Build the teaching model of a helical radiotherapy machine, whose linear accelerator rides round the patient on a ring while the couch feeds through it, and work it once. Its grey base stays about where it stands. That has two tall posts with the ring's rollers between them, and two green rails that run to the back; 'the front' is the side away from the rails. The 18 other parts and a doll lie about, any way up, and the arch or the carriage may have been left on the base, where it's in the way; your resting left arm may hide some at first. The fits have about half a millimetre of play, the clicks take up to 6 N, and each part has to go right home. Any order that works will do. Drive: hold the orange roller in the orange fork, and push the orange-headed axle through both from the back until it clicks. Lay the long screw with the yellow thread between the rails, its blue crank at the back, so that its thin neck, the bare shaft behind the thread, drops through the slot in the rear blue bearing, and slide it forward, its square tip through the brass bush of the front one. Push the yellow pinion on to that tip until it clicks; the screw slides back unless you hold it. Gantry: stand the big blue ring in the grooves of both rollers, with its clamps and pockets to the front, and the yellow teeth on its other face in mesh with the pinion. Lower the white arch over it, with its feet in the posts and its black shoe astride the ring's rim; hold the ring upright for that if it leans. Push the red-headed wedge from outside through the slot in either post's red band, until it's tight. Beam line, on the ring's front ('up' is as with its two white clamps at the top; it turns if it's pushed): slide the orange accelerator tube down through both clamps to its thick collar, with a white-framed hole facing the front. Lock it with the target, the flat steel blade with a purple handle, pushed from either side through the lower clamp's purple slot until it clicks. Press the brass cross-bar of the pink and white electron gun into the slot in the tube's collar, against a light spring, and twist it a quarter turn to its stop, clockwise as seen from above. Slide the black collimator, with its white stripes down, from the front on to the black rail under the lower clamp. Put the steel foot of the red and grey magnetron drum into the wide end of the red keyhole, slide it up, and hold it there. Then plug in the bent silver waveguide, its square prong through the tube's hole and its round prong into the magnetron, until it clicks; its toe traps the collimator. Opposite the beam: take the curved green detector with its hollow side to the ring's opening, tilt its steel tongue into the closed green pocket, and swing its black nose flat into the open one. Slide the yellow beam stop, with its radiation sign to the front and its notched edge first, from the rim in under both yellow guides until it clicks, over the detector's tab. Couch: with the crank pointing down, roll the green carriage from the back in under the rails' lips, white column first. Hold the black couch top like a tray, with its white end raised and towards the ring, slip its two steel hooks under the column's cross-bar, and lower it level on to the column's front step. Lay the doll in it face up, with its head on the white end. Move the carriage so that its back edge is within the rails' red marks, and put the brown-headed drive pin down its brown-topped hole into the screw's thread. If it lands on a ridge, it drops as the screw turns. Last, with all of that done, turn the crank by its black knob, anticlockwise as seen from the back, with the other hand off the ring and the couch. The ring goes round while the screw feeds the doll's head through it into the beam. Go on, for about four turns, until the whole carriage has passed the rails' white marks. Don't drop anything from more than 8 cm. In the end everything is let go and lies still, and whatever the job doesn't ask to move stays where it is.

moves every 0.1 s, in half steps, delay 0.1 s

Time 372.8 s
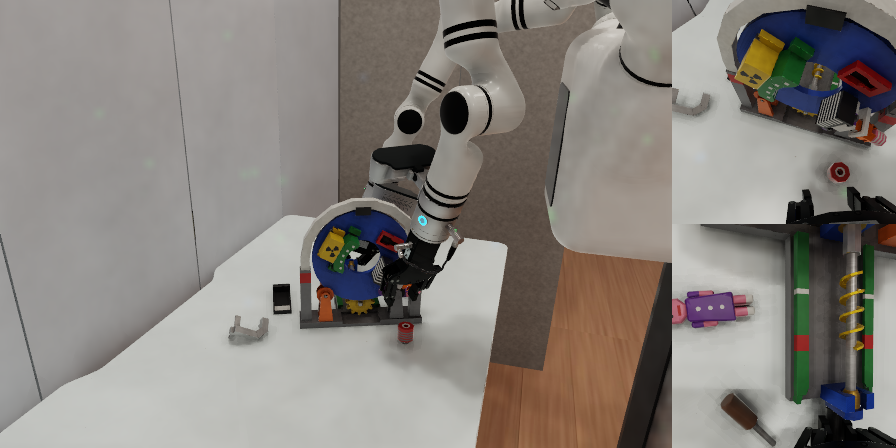C521 R509624505465594498406465493014e562496509 L529601430483592535591501542038e536472414

L520524513
L511522509e532524526
L508524512502498499500e534526526
L515526515
L513522509
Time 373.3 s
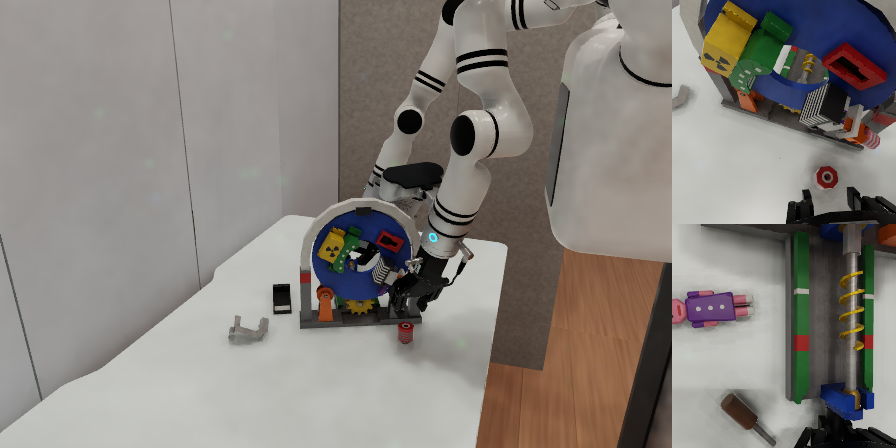C521 R509624505465594498406465493014e562496509 L533608434483592535590500544038e543480420

L506514507499500498500
L503512503
L501514504e518514512
L501516504e522518512
L504516505
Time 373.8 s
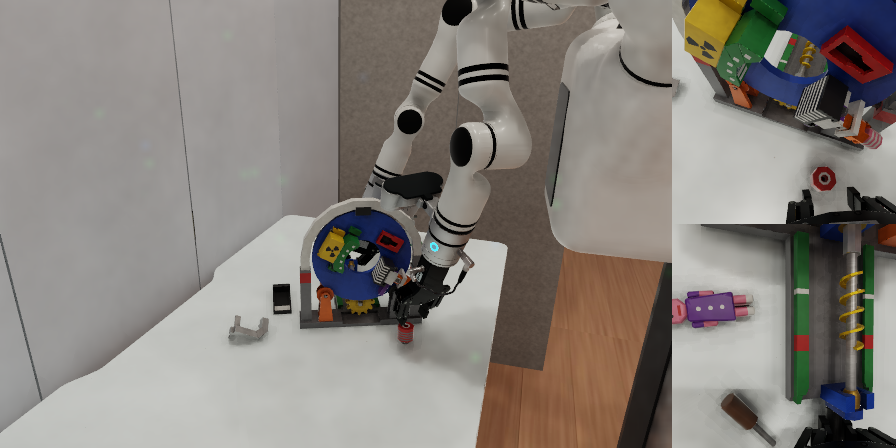C521 R509624505465594498406465493014e562496509 L534612436484592535589499545038e545483422

L502510506
L501506502
hold
hold
hold
